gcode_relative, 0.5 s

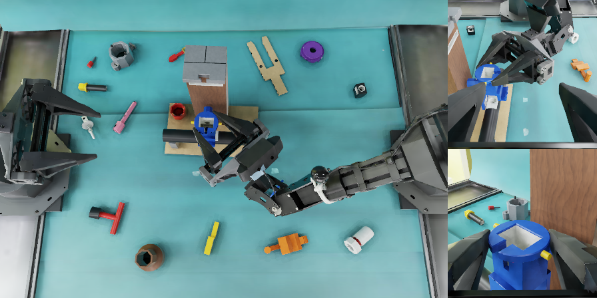R 66 43 156, 74 67 2, 67 -74 -4, 46. L -1 209 300, -1 -97 -23, -100 1 0, 60. Camera -158 -3 784, 26 2 -96, 0 -100 -2

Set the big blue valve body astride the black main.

T1 G91 G1 X0.8 Y-0.3 Z-11.3 A0.0 B0.1 C0.0 S0.0
T2 G91 G1 X0.0 Y0.0 Z0.0 A0.0 B0.0 C0.0 S59.6
